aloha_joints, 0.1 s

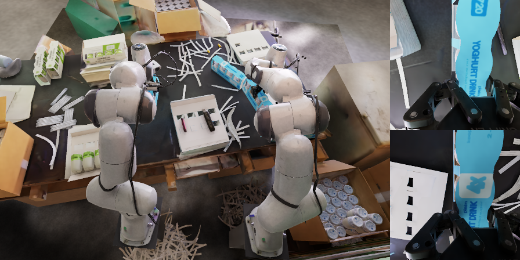R joints 25 32 -28 -97 18 124 -36, 670 -292 142, -1 0 -100, -43 90 0, 52. L joints -7 28 12 -104 -7 131 5, 645 353 118, -1 0 -100, -4 100 0, 54. Camera -172 43 1151, 50 2 -87, 7 -100 2
[-0.128, 0.492, 0.217, -1.815, -0.123, 2.291, 0.092, 0.61, 0.429, 0.567, -0.484, -1.687, 0.318, 2.172, -0.631, 0.59]

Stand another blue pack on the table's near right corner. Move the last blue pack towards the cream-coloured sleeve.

[-0.127, 0.498, 0.216, -1.808, -0.123, 2.300, 0.092, 0.15, 0.426, 0.579, -0.482, -1.680, 0.320, 2.176, -0.632, 0.14]
